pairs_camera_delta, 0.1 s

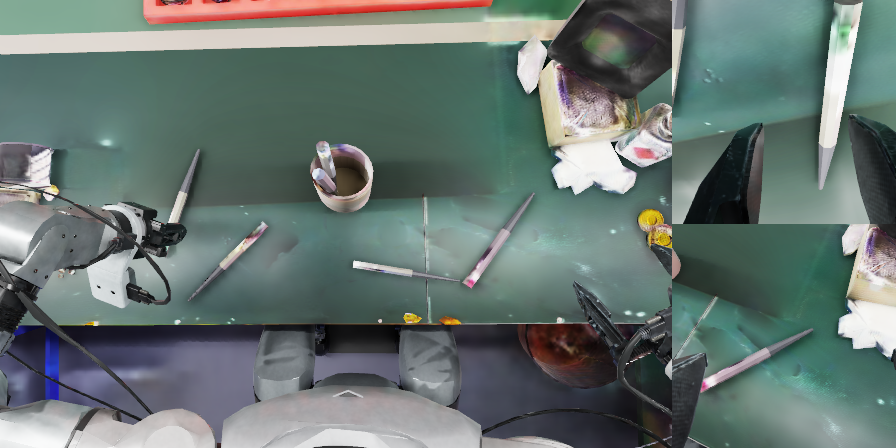R 287 48 496, -31 -66 68, 91 -41 1, 82. L -226 6 658, 22 -3 98, -93 -30 20, 36. Camera 701, -4 -11 -99

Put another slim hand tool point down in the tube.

R: position x=+0 y=+0 z=+0 | L: position x=-12 y=+5 z=+1 rotation rx=-0.9 ry=-3.8 rz=-0.4 grip=+1
